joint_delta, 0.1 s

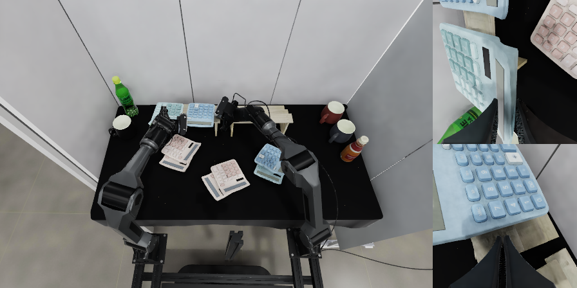R joints 25 126 -110 30 38 -61, 505 16 131, 45 59 -67, 88 -43 21, 0. L joints -19 95 -81 29 50 60, 435 247 181, 58 18 -79, -81 9 -58, 16. Camera -128 41 985, 50 -1 -87, -3 -100 -1

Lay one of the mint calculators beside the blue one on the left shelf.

R500508504493509501500 L496527478518506479484
